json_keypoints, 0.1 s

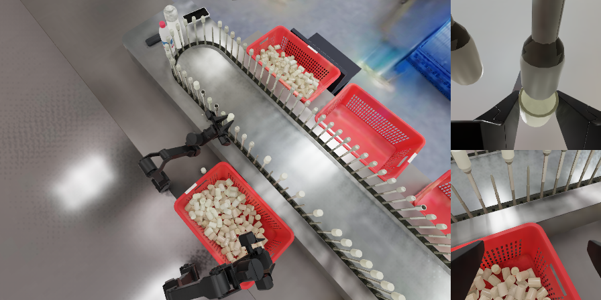R 355 -235 410, 78 0 -63, 0 -100 -1, 86. L 436 334 365, 87 8 49, -10 99 2, 23. Camera 241 -93 1342, 12 29 -95, 93 -36 1
{"right": {"points": [261.9, -235.7, 484.7, 355.7, -182.4, 410.1, 355.3, -288.4, 409.1]}, "left": {"points": [331.9, 324.6, 305.7, 433.6, 355.9, 365.2, 438.1, 312.8, 364.5]}}

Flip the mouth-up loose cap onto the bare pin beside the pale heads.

{"right": {"points": [261.8, -235.8, 484.8, 355.7, -182.5, 410.2, 355.3, -288.5, 409.3]}, "left": {"points": [334.7, 324.5, 301.0, 437.5, 345.1, 360.2, 439.6, 325.2, 360.0]}}
